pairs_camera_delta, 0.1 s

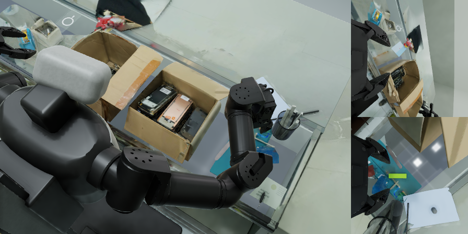R 281 73 1304, 0 51 86, 97 -23 13, 88. L -520 -266 1244, 67 -8 74, 56 71 -43, 92. Camera 1216, 0 -50 -87

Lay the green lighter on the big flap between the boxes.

R: position x=-1 y=+3 z=+5 rotation rx=+0.0 ry=+0.0 rz=+0.1 grip=-42
